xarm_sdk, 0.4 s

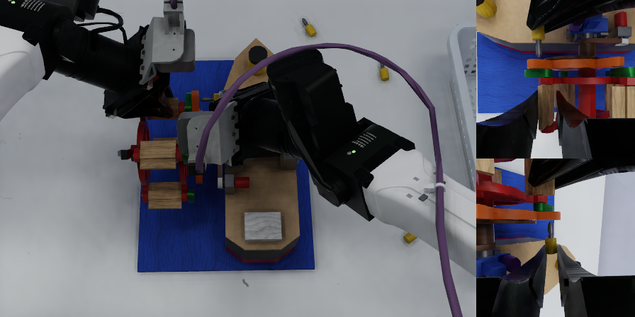R 366 21 152, 43 75 -50, 71 7 71, 12. L 363 95 149, 2 -76 -65, -100 -3 2, 18. Camera 4 4 860, 37 0 -93, 2 -100 1
right.set_servo_cartesian([365.8, 20.9, 151.8, 125.5, -29.9, 130.4])
right.set_gripper_position(124)
left.set_servo_cartesian([362.7, 95.4, 148.6, 178.6, -49.8, -86.9])
left.set_gripper_position(178)

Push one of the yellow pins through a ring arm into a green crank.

right.set_servo_cartesian([365.8, 21.0, 152.0, 125.5, -30.0, 130.4])
right.set_gripper_position(0)
left.set_servo_cartesian([362.7, 95.3, 157.2, 180.0, -49.7, -88.0])
left.set_gripper_position(174)
